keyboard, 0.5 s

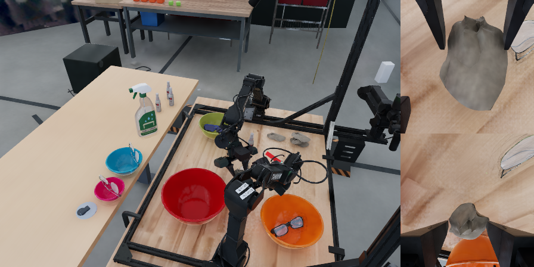R 167 894 821, 25 86 -45, 88 -1 47, 53. L 209 853 749, -37 66 65, 88 1 48, 79. Camera 981, 0 64 77, 100 0 0

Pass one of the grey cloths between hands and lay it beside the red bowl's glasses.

R> x6 L> a12 f16 w15
